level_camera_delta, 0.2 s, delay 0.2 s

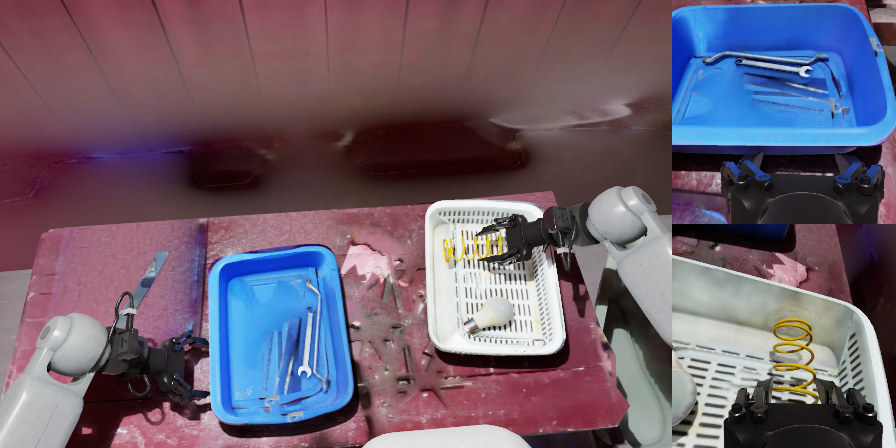R 283 1034 492, -57 80 18, -6 -26 97, 52. L -258 1048 240, 61 79 6, 12 -1 -99, 88. Camera 1094, -2 88 47, 100 2 0

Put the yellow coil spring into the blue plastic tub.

R412414481501498501459 L469441530501499500501
